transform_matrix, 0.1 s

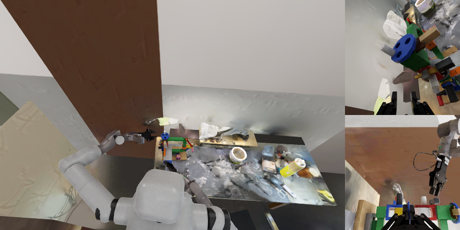R 361 27 123, 64 76 -1, 0 1 100, 2. L 522 117 231, 36 -88 -30, -70 -5 -71, 24. Camera -102 -39 1193, 65 4 -76, 8 -100 2
right matrix: -0.765 0.004 0.644 0.361 0.644 0.011 0.765 0.027 -0.004 1.000 -0.011 0.123; gripper: 0.002
left matrix: -0.609 -0.705 0.363 0.522 -0.467 -0.052 -0.883 0.117 0.641 -0.708 -0.297 0.231; gripper: 0.024

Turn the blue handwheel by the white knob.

right gripper: 0.000
left matrix: -0.488 -0.802 0.343 0.521 -0.497 -0.067 -0.865 0.109 0.717 -0.593 -0.366 0.262; gripper: 0.025
